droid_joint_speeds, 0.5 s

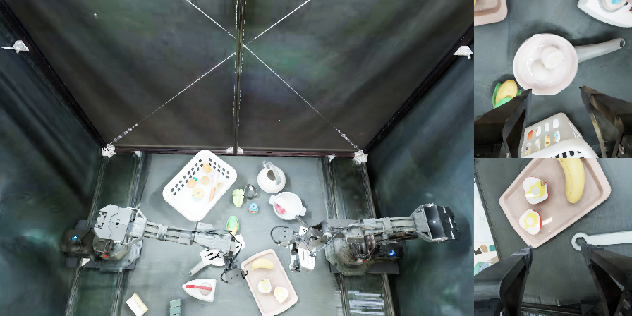R joints 0 -30 47 21 53 3, -72 -211 152, -30 34 -89, 92 -15 -36, 51. L joints -6 19 -8 1 85 57, -38 49 132, 3 10 -99, -43 90 8, 53. Camera -219 15 1247, 45 -2 -89, 1 -100 3

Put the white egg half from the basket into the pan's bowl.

[0.00, 0.00, 0.00, 0.00, 0.00, 0.00, 0.17, 0.00, 0.00, 0.00, 0.00, 0.00, 0.00, 0.15]
